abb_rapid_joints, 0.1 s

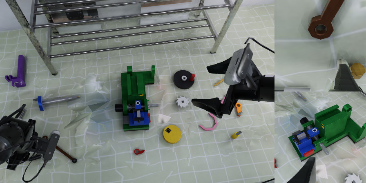R joints 0 78 -54 64 49 -90, 335 -149 216, 49 65 -58, 81 -59 3, 100. L joints 4 99 -47 30 37 86, 298 384 16, 11 34 -93, -95 32 0, 35. Camera 92 59 676, 47 -7 -88, -14 -99 0
T_ROB_R: MoveAbsJ [0.3,78.2,-53.5,63.9,48.9,-90.1], vmax, fine, tool0;
T_ROB_R: g_MoveTo 100.3;
T_ROB_L: MoveAbsJ [3.8,99.0,-46.9,29.9,37.2,85.6], vmax, fine, tool0;
T_ROB_L: g_MoveTo 34.6;

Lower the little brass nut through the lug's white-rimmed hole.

T_ROB_L: MoveAbsJ [3.9,99.1,-46.8,30.0,37.0,85.4], vmax, fine, tool0;
T_ROB_L: g_MoveTo 33.5;
